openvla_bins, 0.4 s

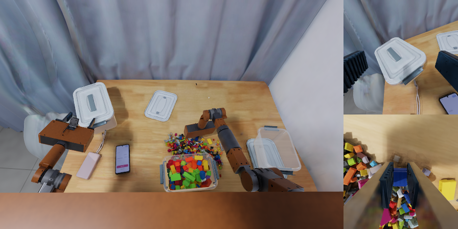R 147 134 984, -2 45 89, 98 -18 11, 16. L -400 18 726, -2 -56 83, 94 28 21, 88. Base. Camera 920, 0 -57 -82

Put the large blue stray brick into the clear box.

130 120 119 128 129 129 18 128 128 128 128 128 128 255 128 128 128
